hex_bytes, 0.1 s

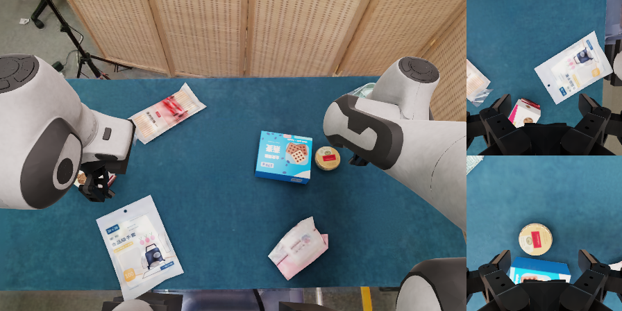R 319 747 334, 0 100 0, 1 0 -100, 85. L -254 597 205, 0 100 -2, -7 -2 -100, 85. Camera 904, 0 92 38, 100 0 0

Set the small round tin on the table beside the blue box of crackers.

done
